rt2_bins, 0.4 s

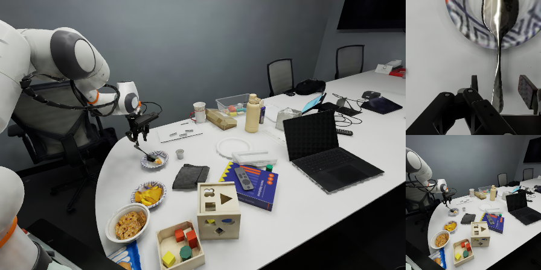R 643 285 103, 1 0 -100, -98 19 -1, 52. Camera 23 -415 646, 77 38 -51, 42 -91 -5

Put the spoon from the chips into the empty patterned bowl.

0 128 128 132 128 127 128 0
